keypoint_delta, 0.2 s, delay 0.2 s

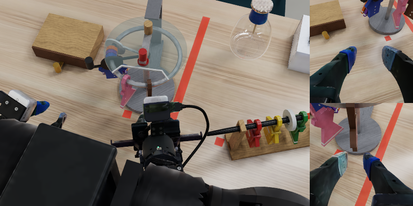R -4 701 331, -9 51 86, 99 1 10, 19. L -191 662 320, 51 42 75, 83 1 -56, 36. Camera 800, 0 89 45, 100 0 0

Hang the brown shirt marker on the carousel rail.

R519480466518509500527512489 L500500500504500497496500502
